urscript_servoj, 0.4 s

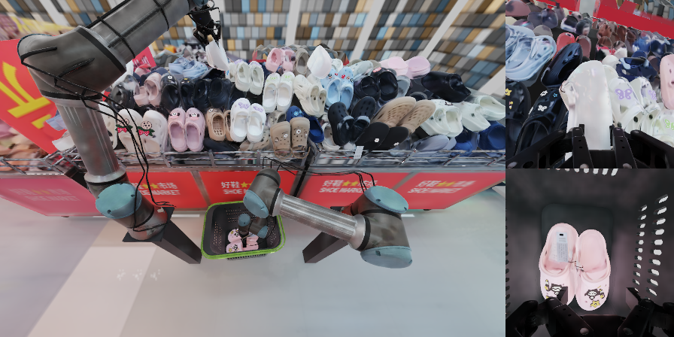R joints 155 3 87 -181 -83 -32, 75 69 232, -10 6 -99, -99 -13 9, 88. L joints 54 -71 49 -101 -78 -219, 702 198 1292, 55 -15 -82, 5 -97 22, 35. Camera -263 0 1399, 68 0 -73, 0 -100 0
servoj([2.7096, 0.0506, 1.5216, -3.1536, -1.4570, -0.5595]) # right
rq_move(0) # right
servoj([0.9443, -1.2349, 0.8519, -1.7646, -1.3683, -3.8241]) # left
rq_move(154) # left

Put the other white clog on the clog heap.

servoj([2.7114, 0.1831, 1.3789, -3.1438, -1.4405, -0.5573]) # right
servoj([0.9438, -1.2363, 0.8530, -1.7645, -1.3683, -3.8243]) # left
rq_move(255) # left
